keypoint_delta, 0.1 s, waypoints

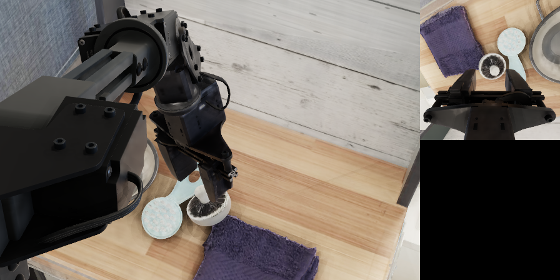R -9 532 353, 20 96 -18, -69 27 68, 42. Camera 599, 0 80 59, 100 0 0

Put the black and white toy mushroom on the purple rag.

R497506503506497496500501502
